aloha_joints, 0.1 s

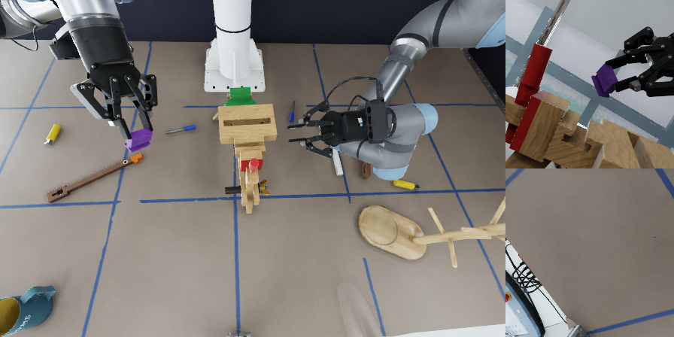R joints 41 -62 122 -87 85 187, 559 -187 353, 65 15 -75, -67 58 -46, 44. L joints -47 -130 -54 -227 -120 -63, 530 138 284, 6 -99 -9, -86 -9 50, 28. Camera 807 5 703, -41 7 -91, 6 100 5
[-0.828, -2.264, -0.938, -3.959, -2.094, -1.103, 0.32, 0.714, -1.079, 2.126, -1.511, 1.491, 3.264, 0.50]

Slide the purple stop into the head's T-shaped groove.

[-0.828, -2.264, -0.938, -3.959, -2.094, -1.103, 0.32, 0.674, -0.955, 2.010, -1.503, 1.492, 3.598, 0.04]
